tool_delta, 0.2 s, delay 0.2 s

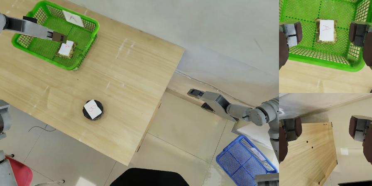R 260 1218 349, -28 87 40, 68 47 -56, 101. L -404 832 518, 10 92 38, 96 1 -27, 102. Camera 1712, -4 95 30, 100 4 0

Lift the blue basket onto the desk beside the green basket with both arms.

R498708599475502509500 L500500500500500500499
